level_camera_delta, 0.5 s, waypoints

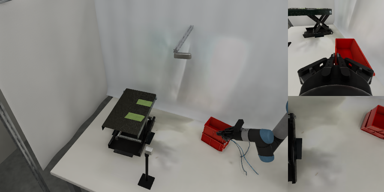R 478 1063 937, -65 53 55, 63 -3 78, 6. Camera 1218, 0 63 78, 100 1 0

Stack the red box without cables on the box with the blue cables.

R500507501500500500494
